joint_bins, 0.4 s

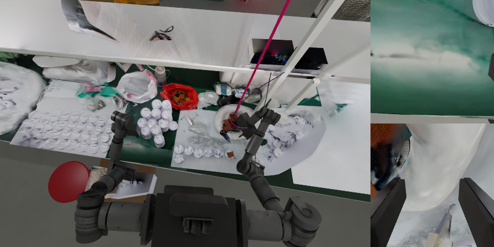R joints 143 -102 -57 -68 -27 117 41, 527 -306 60, -6 18 -98, -90 -44 -2, 36. L joints -115 -88 106 -111 -14 133 -22, 451 408 95, 0 -2 -100, -1 -100 2, 80. Camera 38 39 1289, 40 2 -92, 6 -100 1

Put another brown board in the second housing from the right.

146 108 140 172 101 87 85 113 128 128 128 128 128 128 128 255
